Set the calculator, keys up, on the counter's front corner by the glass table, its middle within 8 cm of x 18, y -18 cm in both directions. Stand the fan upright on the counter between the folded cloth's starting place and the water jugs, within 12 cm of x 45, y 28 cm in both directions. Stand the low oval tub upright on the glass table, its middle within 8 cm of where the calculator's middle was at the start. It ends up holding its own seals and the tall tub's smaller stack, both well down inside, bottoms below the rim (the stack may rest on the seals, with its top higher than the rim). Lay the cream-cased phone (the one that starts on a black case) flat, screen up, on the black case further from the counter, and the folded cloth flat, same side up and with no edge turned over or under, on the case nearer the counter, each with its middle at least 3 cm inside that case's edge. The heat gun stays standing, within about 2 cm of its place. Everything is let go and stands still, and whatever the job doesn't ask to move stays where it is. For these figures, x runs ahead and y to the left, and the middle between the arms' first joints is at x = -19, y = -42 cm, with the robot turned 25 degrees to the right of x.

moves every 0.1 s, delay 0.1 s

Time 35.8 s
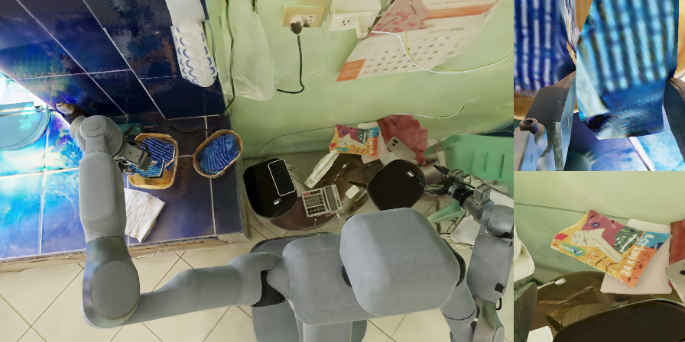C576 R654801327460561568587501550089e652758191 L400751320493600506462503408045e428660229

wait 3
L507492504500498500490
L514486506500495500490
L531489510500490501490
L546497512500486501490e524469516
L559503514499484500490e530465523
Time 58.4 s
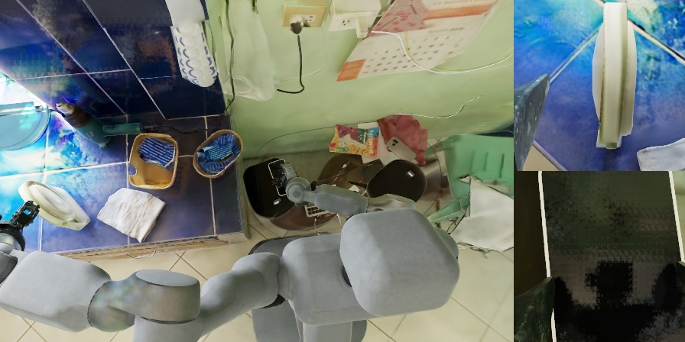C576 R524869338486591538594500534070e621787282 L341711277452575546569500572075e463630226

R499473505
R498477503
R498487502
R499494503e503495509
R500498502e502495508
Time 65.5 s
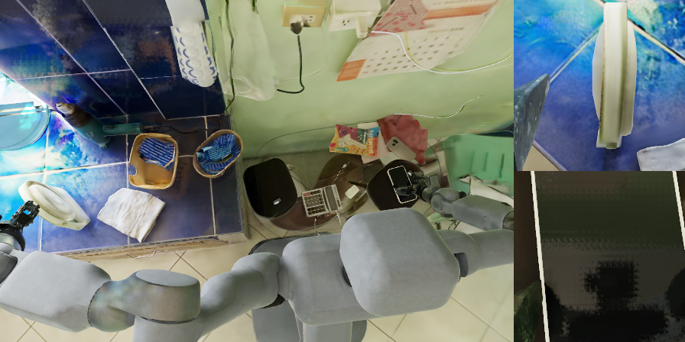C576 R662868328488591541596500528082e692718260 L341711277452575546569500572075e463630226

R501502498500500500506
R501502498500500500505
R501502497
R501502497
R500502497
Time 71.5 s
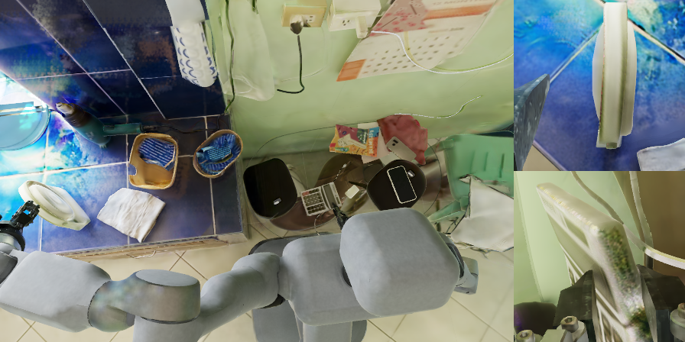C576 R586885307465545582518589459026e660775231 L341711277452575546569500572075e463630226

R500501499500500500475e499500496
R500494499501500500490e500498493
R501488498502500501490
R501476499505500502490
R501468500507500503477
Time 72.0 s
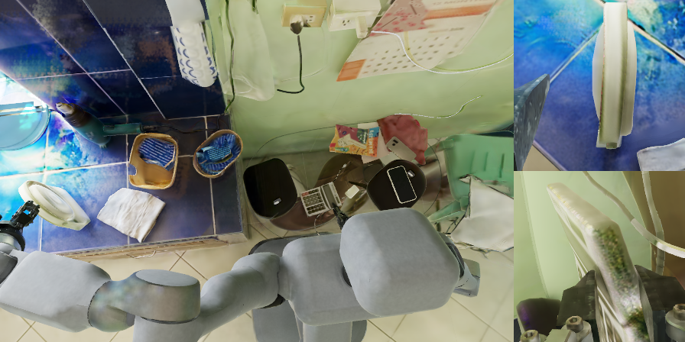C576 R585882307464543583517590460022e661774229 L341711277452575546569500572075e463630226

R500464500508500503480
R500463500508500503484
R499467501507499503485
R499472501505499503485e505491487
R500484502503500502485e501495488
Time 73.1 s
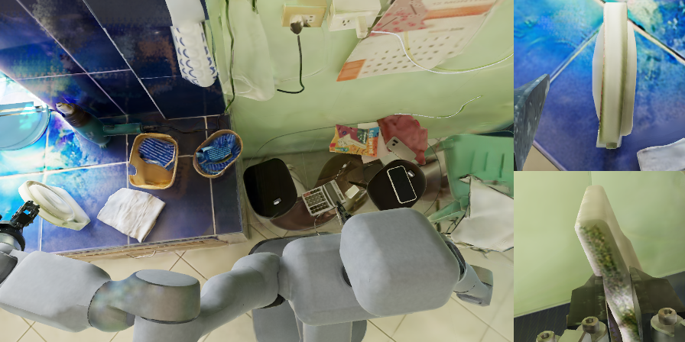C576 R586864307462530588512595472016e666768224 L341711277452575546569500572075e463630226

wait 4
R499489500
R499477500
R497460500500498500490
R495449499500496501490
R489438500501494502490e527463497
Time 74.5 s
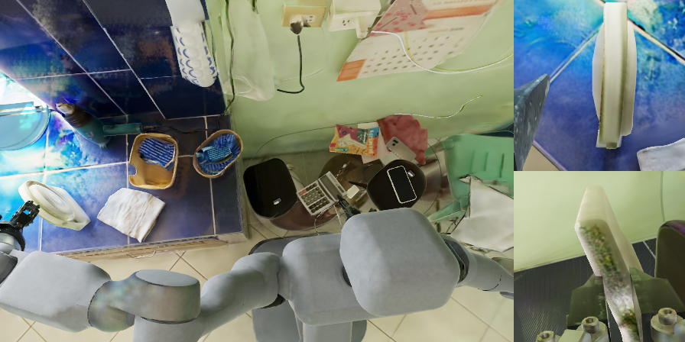C576 R575822307444526579512596476016e684744230 L341711277452575546569500572075e463630226

R460441497502481504490e513471522
R457445497502480504490
R453449496502479504490
R451449497503479504490
R448452496503479503490
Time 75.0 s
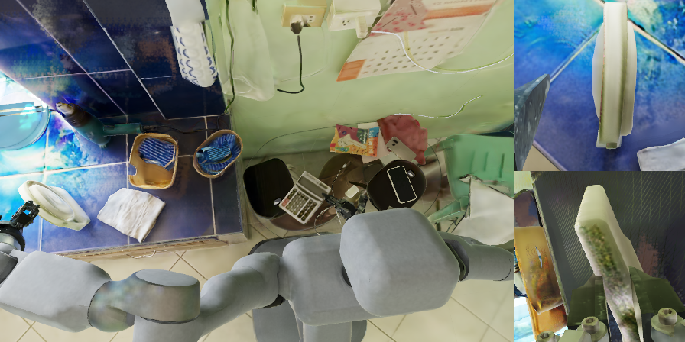C576 R553797303418521554513597482016e689734241 L341711277452575546569500572075e463630226

R446454497503479503490
R443457498503480503490e481549503
R442458499504481504490e470564506
R440460500504483504490
R438463499503484503490
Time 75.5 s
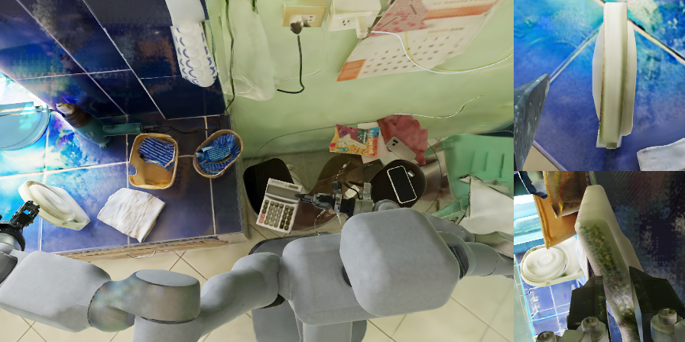C576 R526779299404518520516598490016e680752247 L341711277452575546569500572075e463630226

R435468498503484503490
R433471497503485503490
R432478498503487502490e426546551
R431481497503487501490
R432489498502489500490
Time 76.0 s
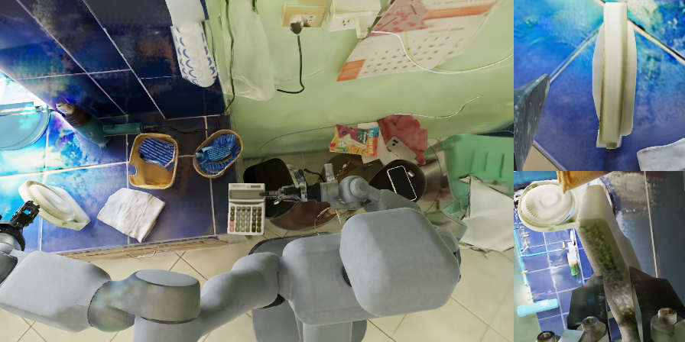C576 R494767297401516496516599498016e651779267 L341711277452575546569500572075e463630226

R434494501503491500490
R449508501502494500490
R462518502501497499490
R481526500e492496513
R492525499e505493511
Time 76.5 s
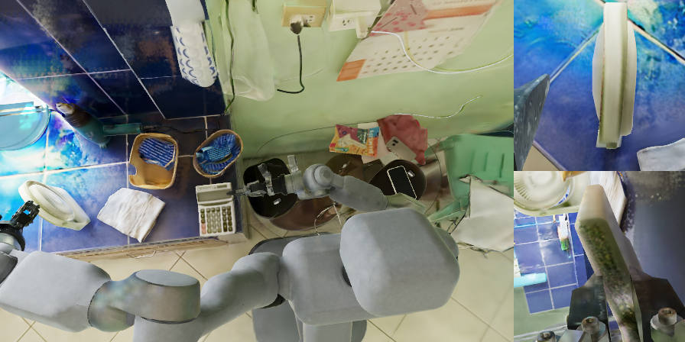C576 R469769298402516486516599503016e626786282 L341711277452575546569500572075e463630226

R500524500
R500519500
R499511499500500498525
R499509499500500497525e503493512
R498511499500500494522e501490518
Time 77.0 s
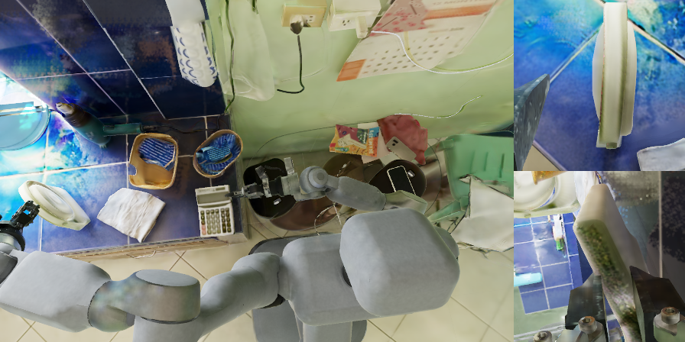C576 R468777298403518486518598504024e627784285 L341711277452575546569500572075e463630226

R498515499501499491508
R498514498502499490500
R497511498502500491500
R497507498501500494500
R498505498500500497500
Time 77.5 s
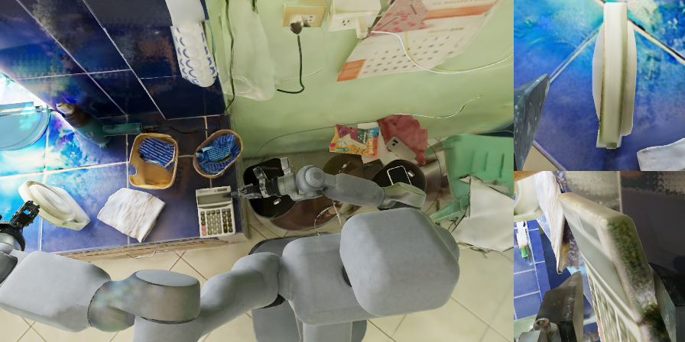C576 R468782298406532486531595506039e626781291 L341711277452575546569500572075e463630226

R499504499
R500504499e500497504
R500504499e500497504
R500503500
R500503500
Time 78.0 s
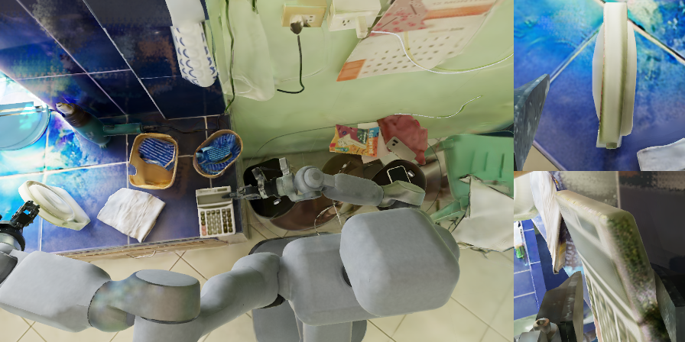C576 R467783297407533486532594506039e625780292 L341711277452575546569500572075e463630226

R500503500
hold
hold
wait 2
R512500502
R524500504500500499500
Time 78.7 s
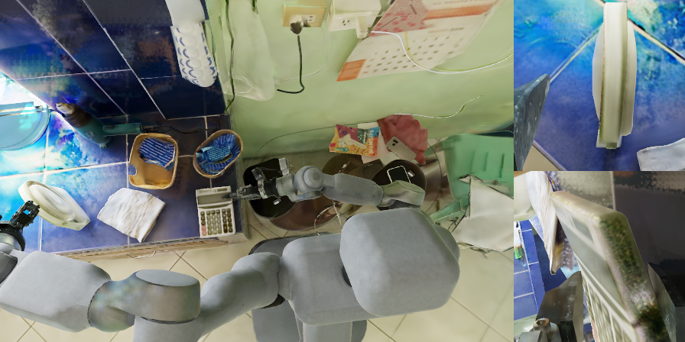C576 R468784297407533486533594506039e626780293 L341711277452575546569500572075e463630226

R535498510502500498488
R539495513504500498488
R529489526513500496491
R516485537522501493500
R508478544527501492500
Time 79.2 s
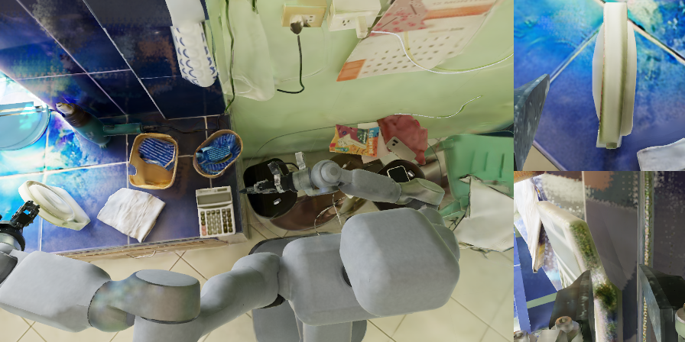C576 R482783305409541490539591516029e638774295 L341711277452575546569500572075e463630226

R507477544527500492500
R507478545528500492500
R507479545528501492500
R506479543527500492500
R505479542527500491500
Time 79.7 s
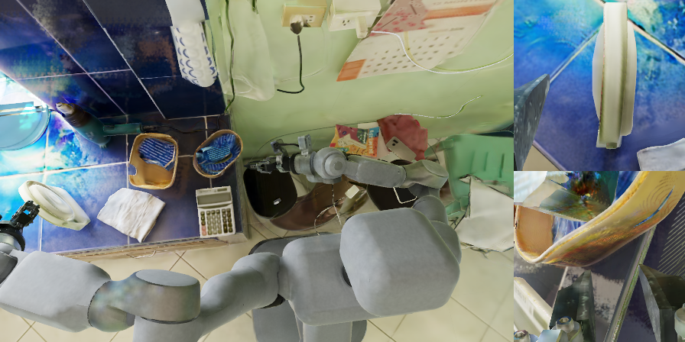C576 R487774328417553515552566554028e635762308 L341711277452575546569500572075e463630226

R501480541527500491500e492466528
R497481539527500491500e490463529
R491485535525500490500
R486489530522501490500
R482496521515500493500
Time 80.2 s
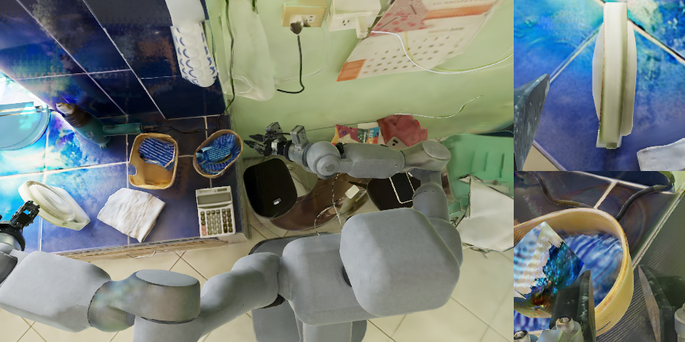C576 R486765348427554541561527574028e630748320 L341711277452575546569500572075e463630226

R481502515510500495500e480476516
R489504509505500497500e489480512
R496501503
hold
hold
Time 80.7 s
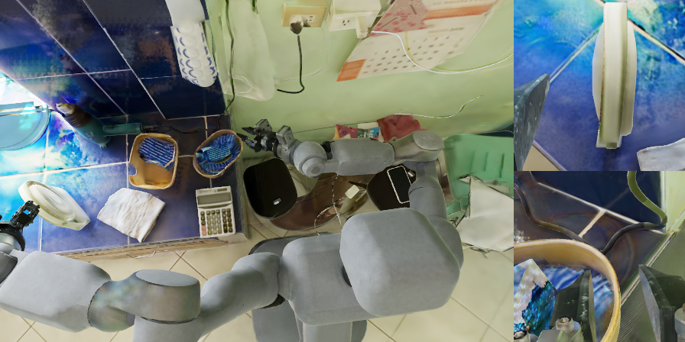C576 R481765353430553548563513577028e623742325 L341711277452575546569500572075e463630226

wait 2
R492508504500501501500
R485516507500502501500
R485523506
R487521505e489497503
R492520504e493496503
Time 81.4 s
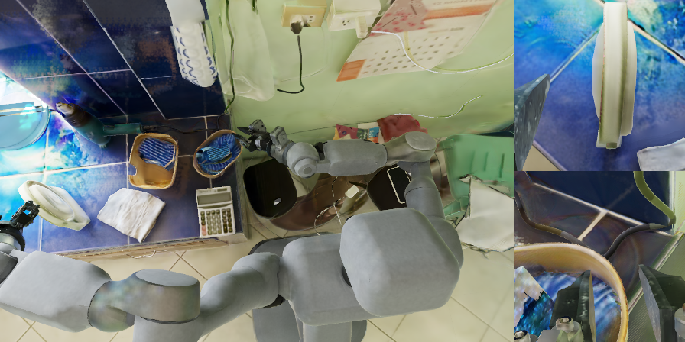C576 R476771355430552549564514576028e619744325 L341711277452575546569500572075e463630226

R495519503
R496517501
R496515500
R498510499
R499506499
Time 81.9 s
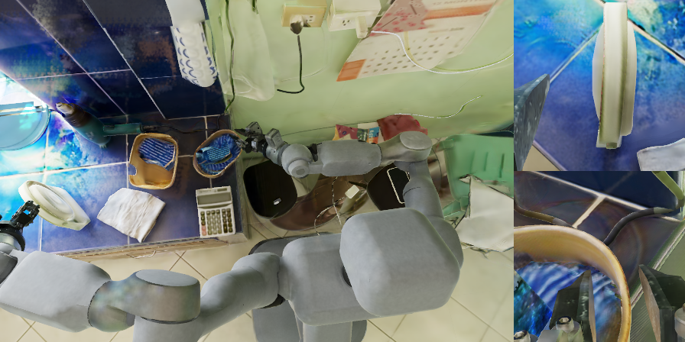C576 R473778357430552549564514576028e617744326 L341711277452575546569500572075e463630226

R500503499500500500472
R500502500500500500472
R500501500500500500480
R500501500500500500492
R500501500500500500492
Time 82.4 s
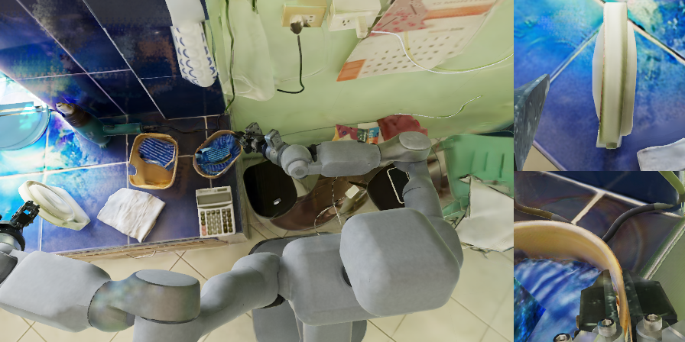C576 R473779357430552549564514576008e617744325 L341711277452575546569500572075e463630226

R500501500500500500492
R500495500
R500489500
R500478500
R498468500
R497466500
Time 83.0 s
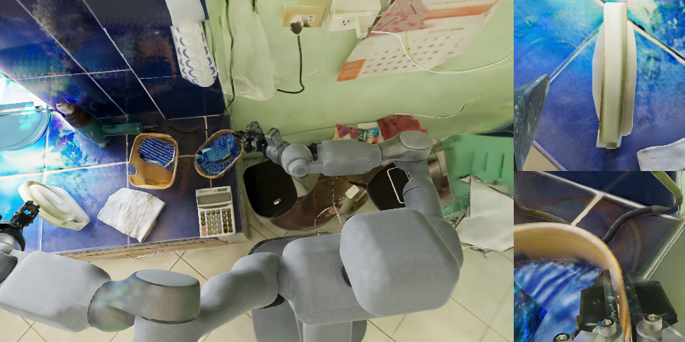C576 R474776356431554549564513576008e616743326 L341711277452575546569500572075e463630226

R497470500
R498481500e499486506
R498489500e500489504
R499495500
R500497500
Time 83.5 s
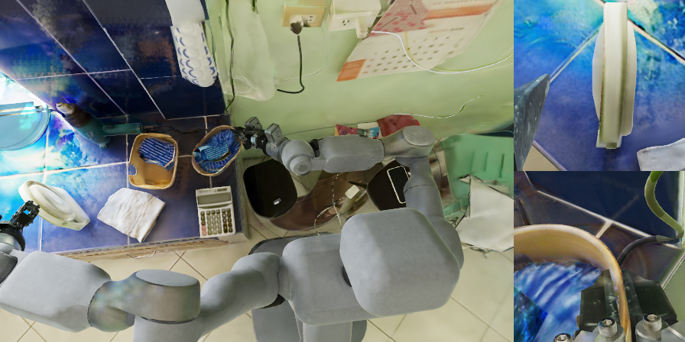C576 R473768357431553549564513576008e616738328 L341711277452575546569500572075e463630226

R500496500
R500496501
R500497501
hold
hold
hold
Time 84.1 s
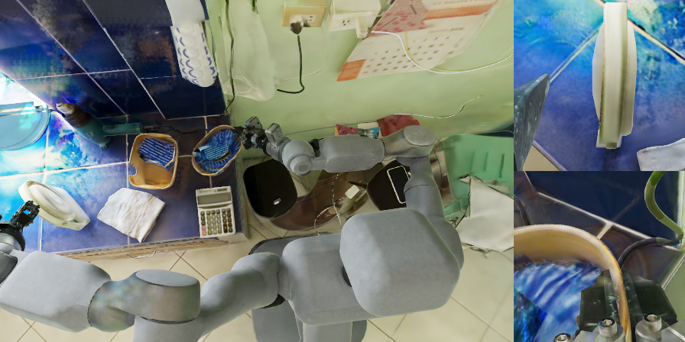C576 R473767357431552549564513576008e617737328 L341711277452575546569500572075e463630226

hold
R508493499500499500493
R516486498500497500493
R535487499500494500493
R551494499500492501493
R564508502500492500493
R567518503500491500493e577483470
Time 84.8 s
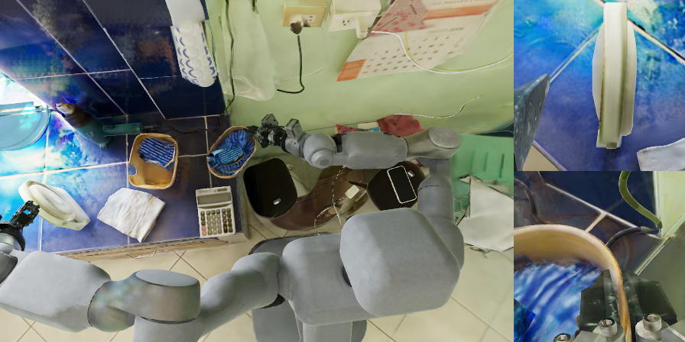C576 R487763355425552541555515582008e634733324 L341711277452575546569500572075e463630226

R566531504499492499493e571485465
R565538506500493499493
R560544505499493499493
R559551504499494498493
R556554505499495498493
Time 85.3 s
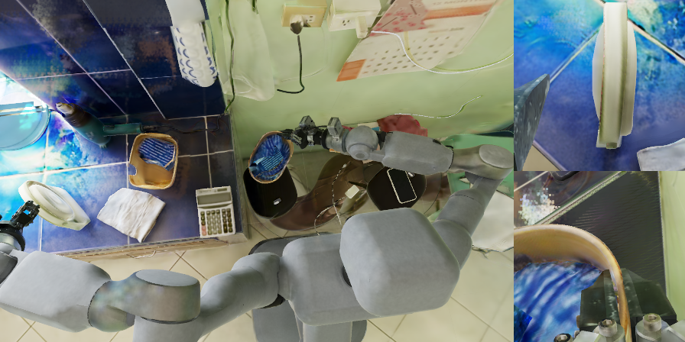C576 R516776355418550528540514590008e665728307 L341711277452575546569500572075e463630226

R553558503498495499493
R550561502498495499493e518510474
R549563502499496498493e513514478
R545564500498497499493
R542563499498497499493
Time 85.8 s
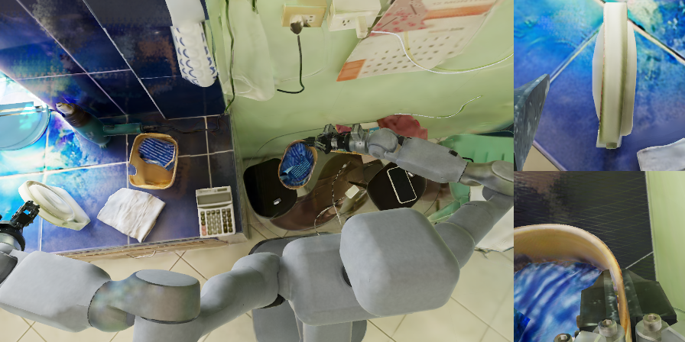C576 R539802355416550519530514594008e675731295 L341711277452575546569500572075e463630226

R541567496498497498493
R540568495499498498493
R536569492499498498493e495526492
R534570489498497498493e492530492
R531569489
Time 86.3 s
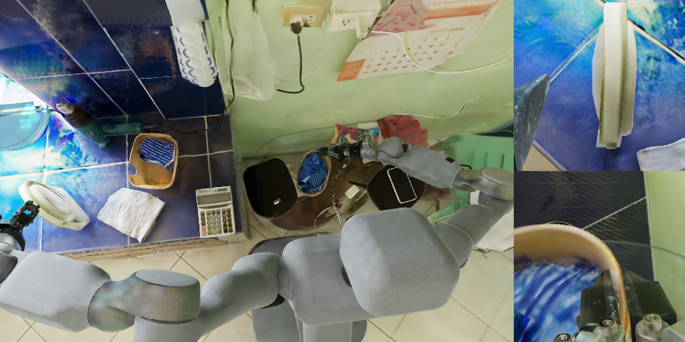C576 R557831353415551514523513596008e674739292 L341711277452575546569500572075e463630226

R530568489499499498493
R528569485
R527570483499499498493e480537493
R521565484e478538492
R516558487
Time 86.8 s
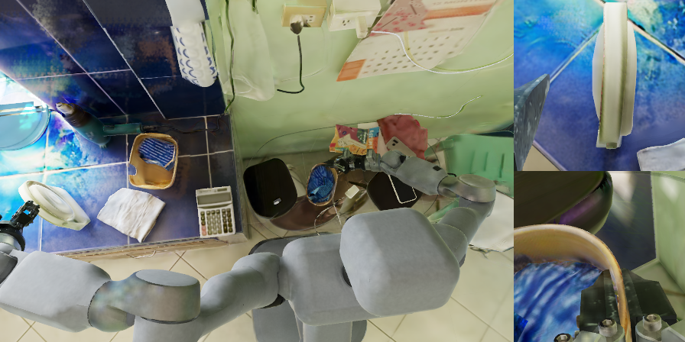C576 R570862348415552511521513597008e667753290 L341711277452575546569500572075e463630226

R508544493
R504536496
R501523499
R500516498
R501511498e494510495
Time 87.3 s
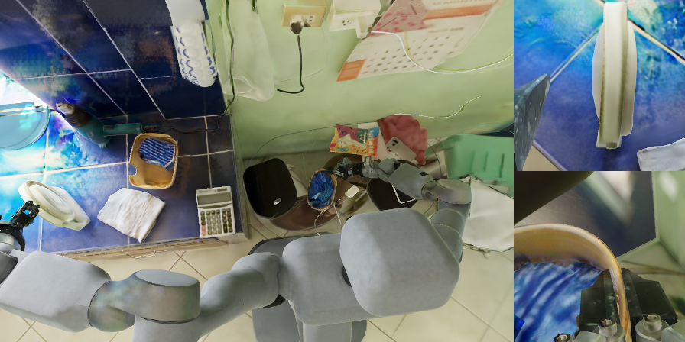C576 R573878346415552511521513597008e657764289 L341711277452575546569500572075e463630226

R502508497e496508494
R502506497499500499523
R501505496499499499523
R501504496499499499519
R501503498499500499507
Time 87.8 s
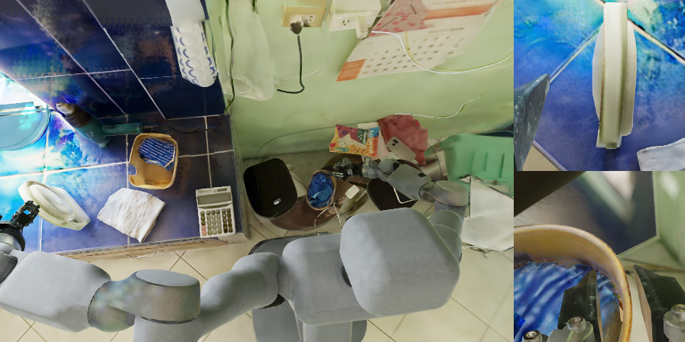C576 R573880346415552511521513597025e656767288 L341711277452575546569500572075e463630226

R501504498
R501503498
R501502498
R500502498
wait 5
R503490501 L507507500498504501463
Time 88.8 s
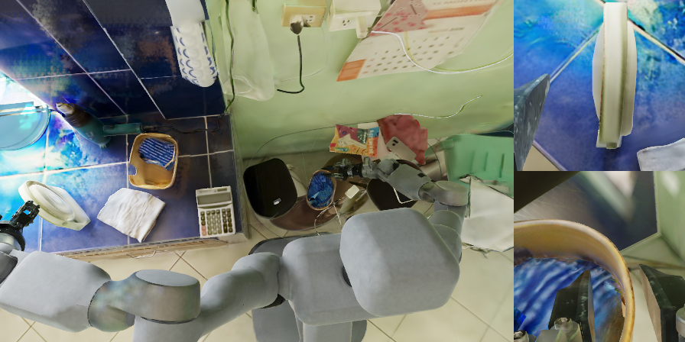C576 R573881345416553511521514597029e656766288 L341711277452575546569500572075e463630226

R506480502 L515514499495508501463
R510464505 L528527498491514501472
R511454507 L535535497488518502491
R508446507 L542543497487520501500
R503444505e531471485 L544546496487521501500
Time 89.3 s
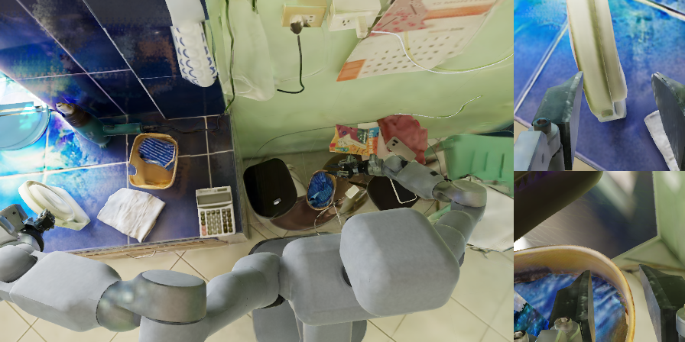C576 R577868346416554510521515597029e666758287 L352721276459579545583512554039e465629226

R499452504e523479485 L544546496486521500500
R498462502 L544546496486522499500
R499480500 L543543498487522499500
R500492501 L543541498487522499500
R500497503 L541538498486522500500e501499508
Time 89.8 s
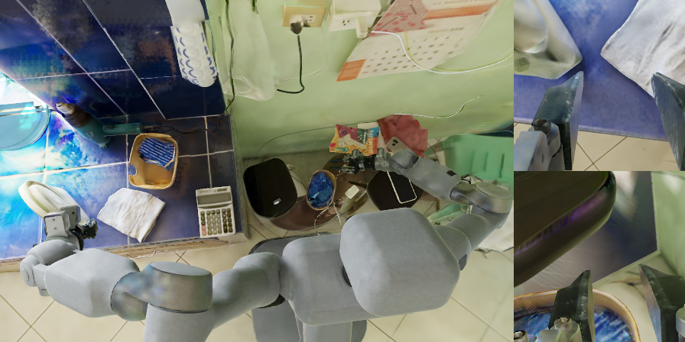C576 R577852346416553510521514597029e675749282 L372742274474589537597523513039e467628230

R500497503 L539536498486523500500e500500510
R500497503 L539533501487523499500
R500497503 L538531499487522499500
R501498503 L534528499488520499500
R501499502 L530526498489518499500
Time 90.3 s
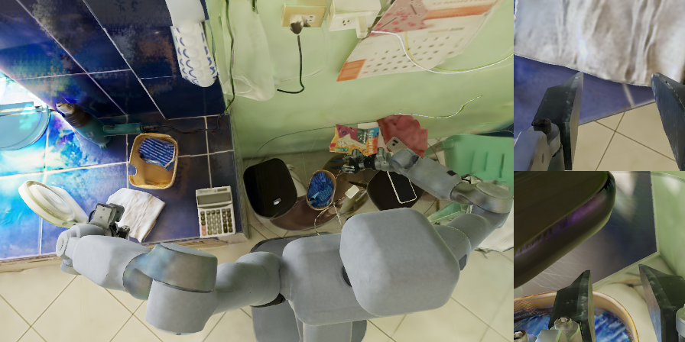C576 R577851346416553510521514597029e675748282 L390759272486596523593521469039e468628236

L521523497492513500500
L515521496495508500500
L508513497498504500500
L504506499
hold
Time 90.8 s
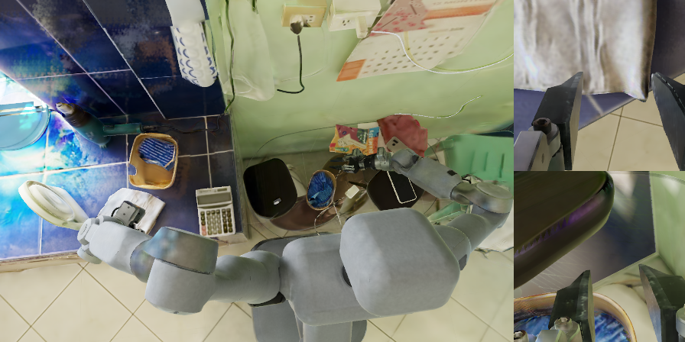C576 R577851347416553510521514597029e675748282 L397767271488598515586518452039e467628242

hold
hold
L501512497500501500500
L502523494499503500500
L504535490499503499500
L503539489499504499500
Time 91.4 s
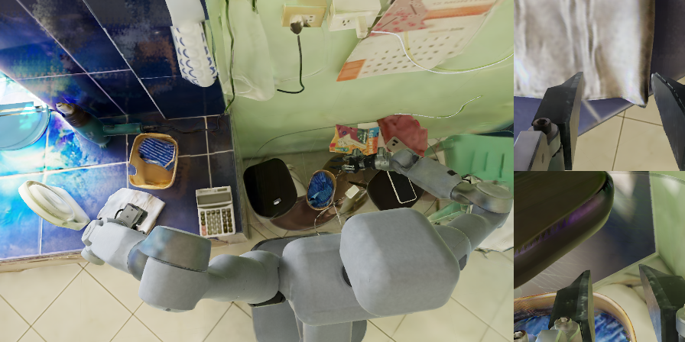C576 R577851347416553510521514597029e675748282 L397773270488598515584518449039e464630243

L503534489
L501525491
L499516493
L500512494
L500507496
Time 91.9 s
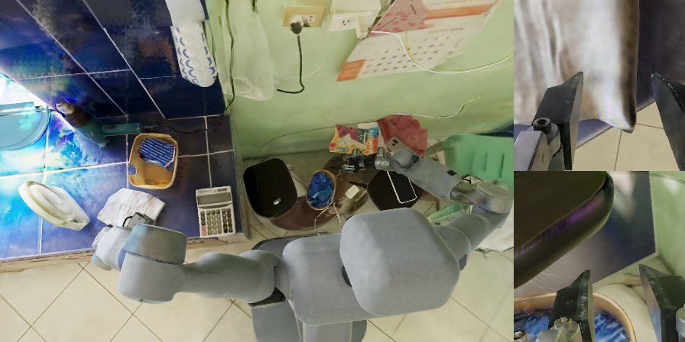C576 R577851347416553510521514597029e675748282 L398786266489598515583517447039e454635245

L501505496
L501503497499500500461
L501502497499500500461
L502502497499500499472
L502501498500500499490
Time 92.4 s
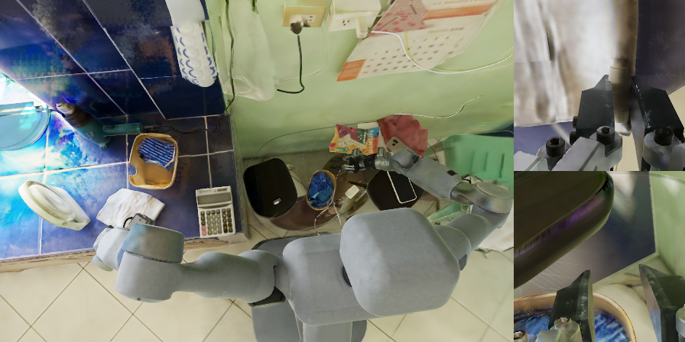C576 R577851347416553510521514597029e675748282 L397788266489598515583518447010e453636245

L501501498500500499492
L501501498500500500492
L500500499500500500492
L500492501
L499484503
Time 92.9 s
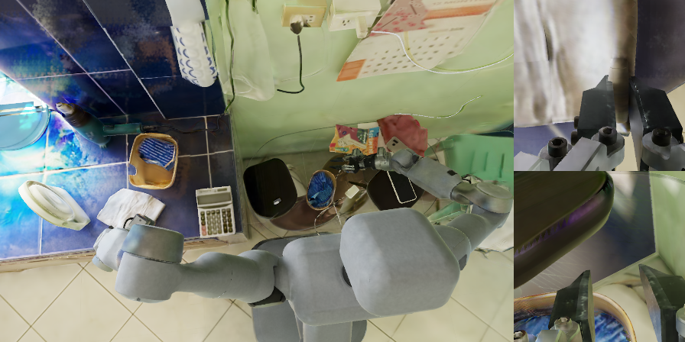C576 R577851347416553510521514597029e675748282 L398788265490598515583517447009e454636245

L495470508
L492460512
L490461513
L491468512
L494482507e508495492
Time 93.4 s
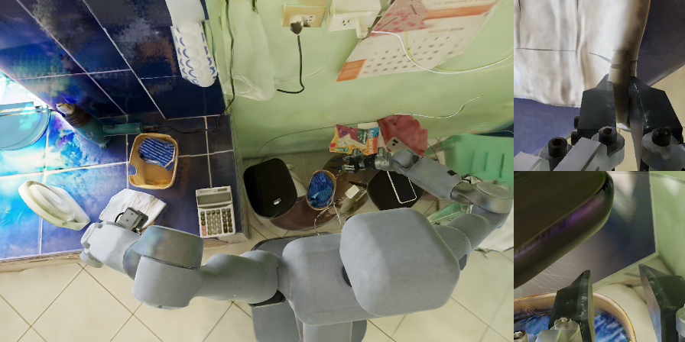C576 R577851347416553510521514597029e675748282 L397774268490599514583516447009e462631243

L495492505e502498493
L498498503
L498498503
L498498503
L498498503
L498498502
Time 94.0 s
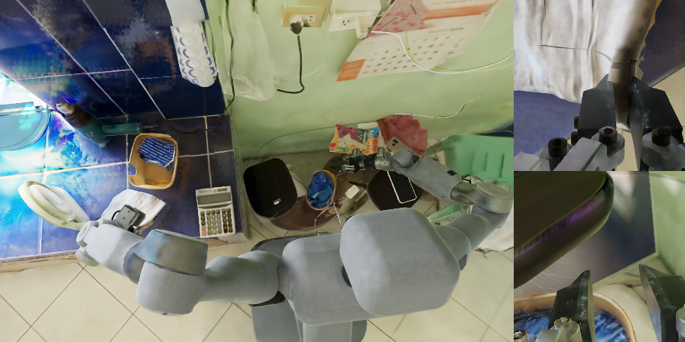C576 R577851347416553510521514597029e675748282 L396771269490598515583516447009e464630241

L499499501
hold
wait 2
L500488501
L501476501
L504459503
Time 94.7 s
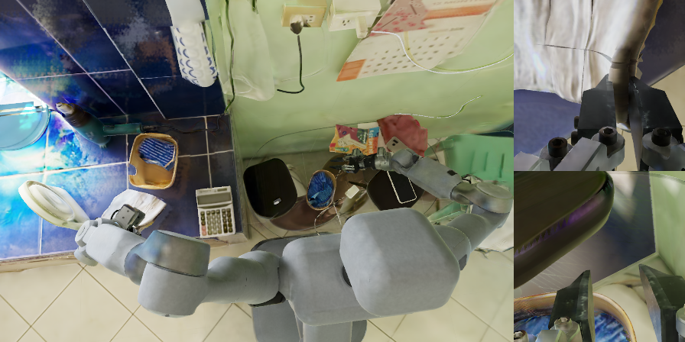C576 R577851347416553510521514597029e675748282 L396768269490598515583516447009e466629240

L509449503500502500492
L516442508500504500492
L523440512500505500492e541490469
L532443516500506500492e540493463
L538446519500507500492
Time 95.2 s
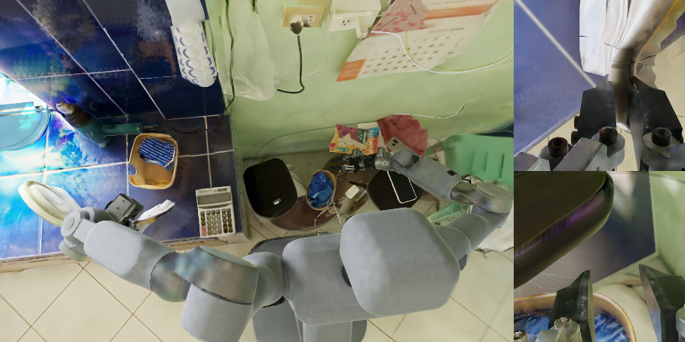C576 R577851347416553510521514597029e675748282 L405742272492599513580514442009e484623232

L546455522500508499492
L550461523500509499492e527503465
L554470525500509499492e517506459
L557473530501509499492
L561483531500509498492
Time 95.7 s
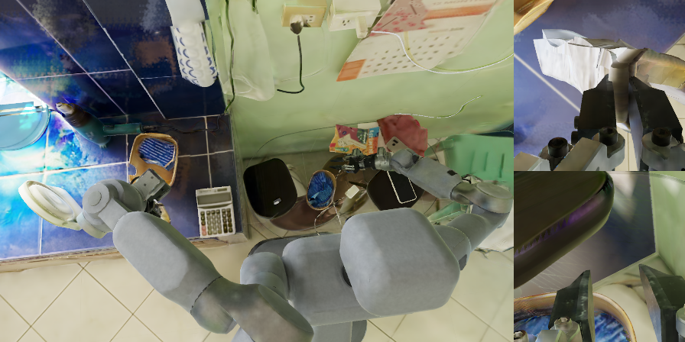C576 R577851347416553510521514597029e675748282 L429721283495599514572513432009e499623217

L560489531500508499492e503505478
L561498531500508499492e492506476
L562501534501508498492
L560510534501507498492
L557516533500507499492e482499503
